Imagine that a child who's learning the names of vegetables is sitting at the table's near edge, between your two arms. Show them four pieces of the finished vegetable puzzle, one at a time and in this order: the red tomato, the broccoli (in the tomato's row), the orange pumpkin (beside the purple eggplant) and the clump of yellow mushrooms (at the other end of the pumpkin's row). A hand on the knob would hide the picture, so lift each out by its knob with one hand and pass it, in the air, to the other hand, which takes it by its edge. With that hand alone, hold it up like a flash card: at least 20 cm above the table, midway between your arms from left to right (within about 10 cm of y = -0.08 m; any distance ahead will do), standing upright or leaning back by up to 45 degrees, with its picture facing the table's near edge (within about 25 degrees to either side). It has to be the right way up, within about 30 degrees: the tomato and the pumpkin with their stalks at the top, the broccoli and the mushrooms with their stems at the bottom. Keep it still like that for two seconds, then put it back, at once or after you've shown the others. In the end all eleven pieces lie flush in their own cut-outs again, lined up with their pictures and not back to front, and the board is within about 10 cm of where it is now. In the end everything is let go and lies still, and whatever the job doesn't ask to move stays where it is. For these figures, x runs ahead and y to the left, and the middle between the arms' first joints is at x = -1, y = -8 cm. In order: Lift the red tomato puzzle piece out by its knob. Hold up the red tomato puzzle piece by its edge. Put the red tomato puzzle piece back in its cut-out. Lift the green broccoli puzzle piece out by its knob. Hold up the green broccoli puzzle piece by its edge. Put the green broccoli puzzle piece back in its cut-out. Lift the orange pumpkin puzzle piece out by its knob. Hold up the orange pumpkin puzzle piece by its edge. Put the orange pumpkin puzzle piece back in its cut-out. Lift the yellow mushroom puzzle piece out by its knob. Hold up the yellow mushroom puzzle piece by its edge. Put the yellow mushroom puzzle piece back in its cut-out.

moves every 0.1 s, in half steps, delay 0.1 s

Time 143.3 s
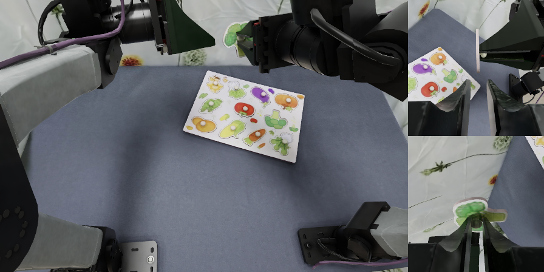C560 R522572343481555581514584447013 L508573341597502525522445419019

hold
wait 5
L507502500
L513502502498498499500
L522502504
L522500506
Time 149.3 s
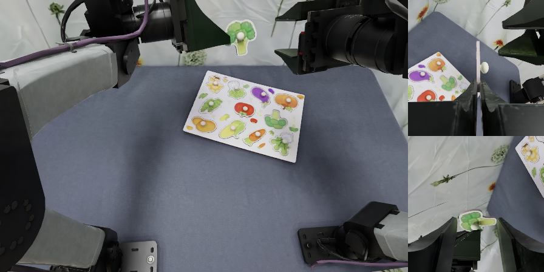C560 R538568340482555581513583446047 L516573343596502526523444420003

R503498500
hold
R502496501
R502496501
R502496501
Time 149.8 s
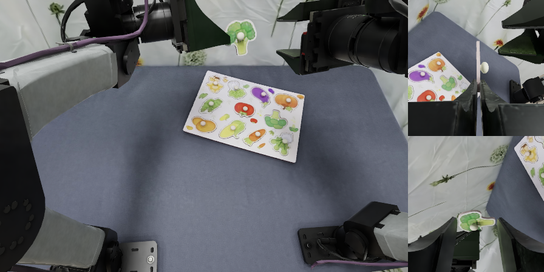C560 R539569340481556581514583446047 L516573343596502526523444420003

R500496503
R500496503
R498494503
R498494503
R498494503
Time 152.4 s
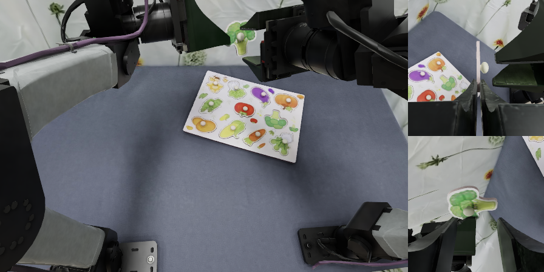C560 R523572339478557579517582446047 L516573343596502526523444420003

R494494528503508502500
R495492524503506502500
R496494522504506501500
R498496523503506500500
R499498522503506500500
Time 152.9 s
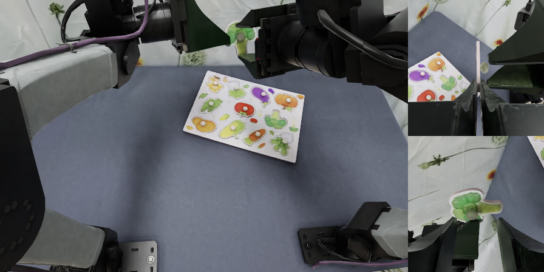C560 R522572341477555580516583447047 L516573343596502526523444420003

R501500518500506500500
R503498517500506500500
R504498515501506498500
R502498514
R502498514
R503498512
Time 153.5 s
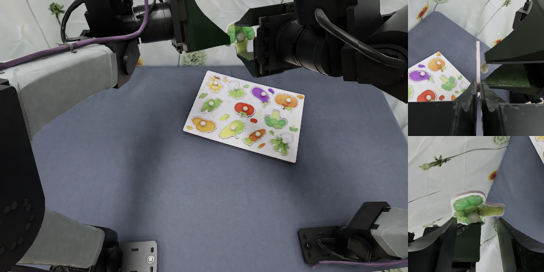C560 R521572342478555580515583447047 L516573343596502526523444420003

R503494510
R502492507
R502494504
hold
hold
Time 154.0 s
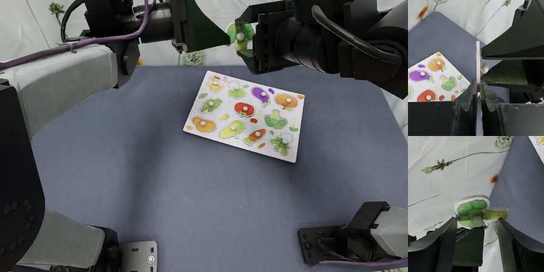C560 R522572343480555581515584447047 L516573343596502526523444420003

hold
hold
R500500500499500502460
R500500500499500502460
R500500500499500502470
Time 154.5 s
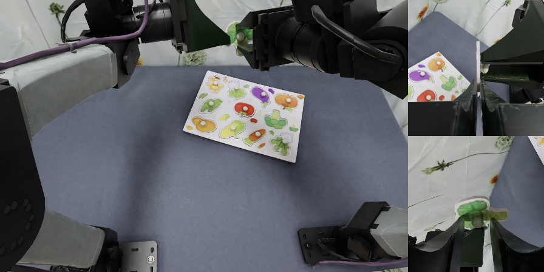C560 R522572343480555581515584447022 L516573343596502526523444420003

R498498499499500502488
R498498499499500502488
R498498499499500502488
hold
hold
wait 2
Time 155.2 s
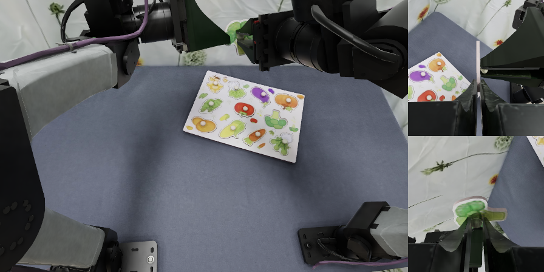C560 R522572343480555581515583447013 L516573343596502527523444420003

L500500500500500500517
L498500499499500502517
L498500499499500502512
R500506497
R500508497
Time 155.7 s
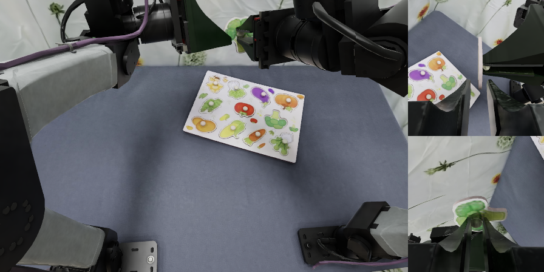C560 R522571344480555581513584447013 L515574343596502527523444421019

R500508497
R500508497 L491496499
R500508497 L482496497
R501508498 L466496492
R501508498 L451498489
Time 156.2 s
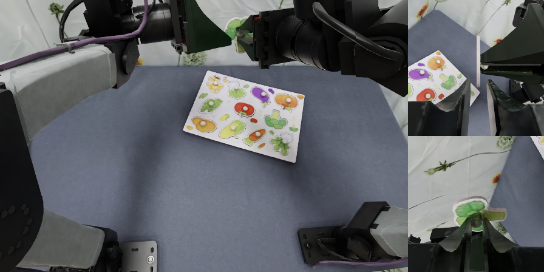C560 R522571344480555581513584447013 L515573342596502526523444420019

R502512497499494492490 L443506486500502500500
R506516499498492486490 L444512482
R511526498496484472490 L457514481498506499500
R517536497494478461490 L465512484500506500500
R521544495491472451490 L479506487501506498500
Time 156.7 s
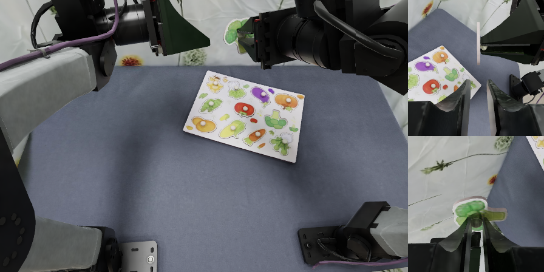C560 R523572344480556580520583448013 L505573341596502527524444420019

R522544494490470449490 L489502492
R523540492489466450490 L495502494
R524540490489464450490 L495500496
R525540489488462449490 L494502498
R524542488488462449490 L494502498
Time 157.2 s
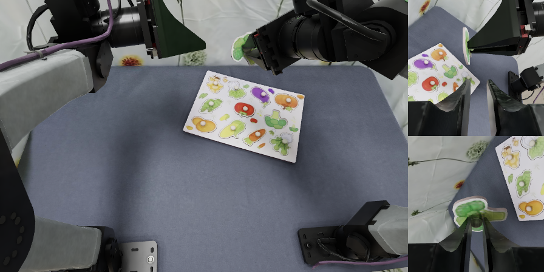C560 R527581344484565574551570450013 L504573340597502525522445419019

R524542488486460451490 L496502499
R527542487486460451490 L497500500
R527542487485458452490
R527540487485458452490
R527540487484456454490
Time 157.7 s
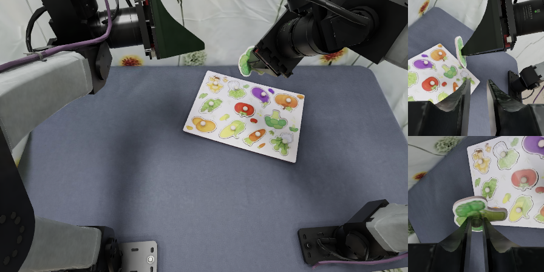C560 R531589344487574567578549461013 L503573339597501525521446419019

R528540488484456454490
R529540487483454455490
R529540487483454455490
R529540487483452458490
R529540487483452458490
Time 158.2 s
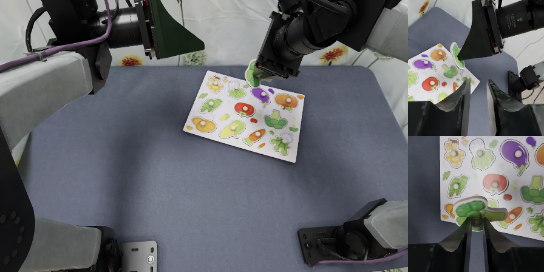C560 R535597343491581558595525480013 L503573339597501525521446419019

R529540487482452460490
R529538487479452460490
R529538487480452463490
R531538488480450463490
R531538485479450465490
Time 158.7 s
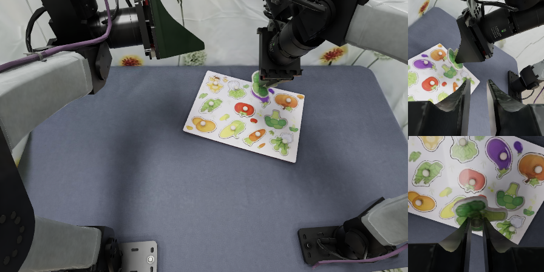C560 R540605343494587549600503506013 L503573339597501525521445419019

R531538485477448464490
R531538485476448465490
R531538485476448468490
R533536485475448470490
R533536485475448470490
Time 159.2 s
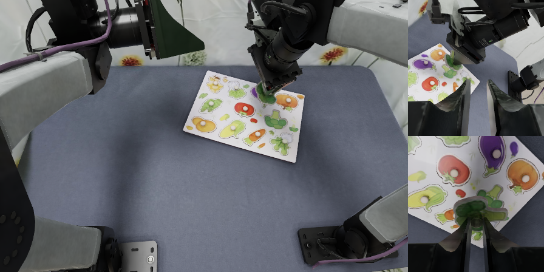C560 R545612343498592539592487536013 L503573339597501525521445419019

R532538484474446471490
R530538482474446471490
R533538482473446473490
R533540482472446474490
R534542480469446475490
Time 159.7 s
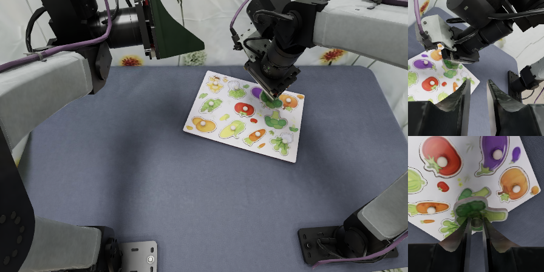C560 R549619344502595530574478563013 L503573339597501525521445419019

R535544476469444475490
R533542475466444475490
R534540473466444478490
R530532470469460482490
R525530469472466484490
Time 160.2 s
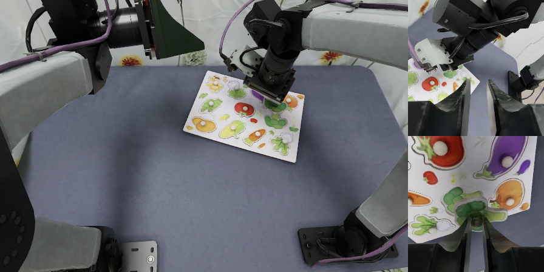C560 R554626345505598521548479585013 L503573339597501525521445419019

R522530466475472487490
R519532467475474487490
R519528464477482488490
R517532463478488489490
R515532462479492492490
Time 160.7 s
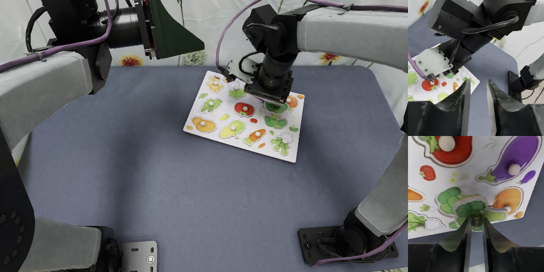C560 R555628345507598517534482592013 L503573339597501525521445419019

R515536462479492492490
R513530465481494491490
R511528468483496493490
R510524470485498494490
R510524470486498495490
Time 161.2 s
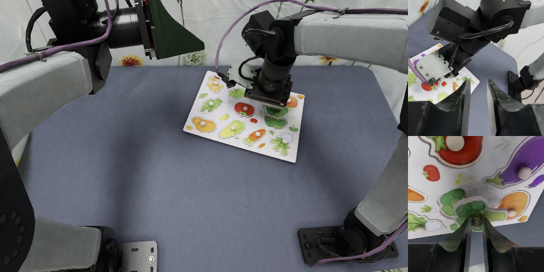C560 R556631344507599514532484594013 L503573339597501525521445419019

R511522468485498494490
R510520470485498494490
R508516471486498495490
R508516471486498495490
R510516470485498494490
R508516471486498495490
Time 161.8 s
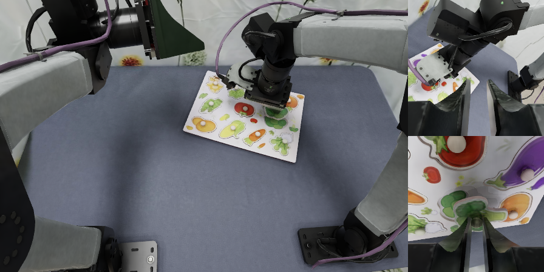C560 R556632344508599514531484594013 L503573339597501525521445419019

R509510474489498495490
R507504480491498496490
R504500488494500498490
R502498494
hold
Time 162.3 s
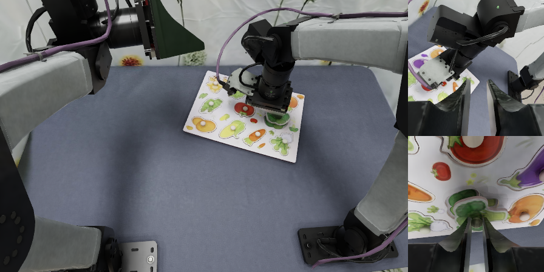C560 R557634341510599509531489595013 L503573339597501525521445419019

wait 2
R499498504
R499498504
R498498503
R498498503
R498498503
R499498504
R498498503
R498502503
R496506505
R498510503500500500490
R498512503
R496512505
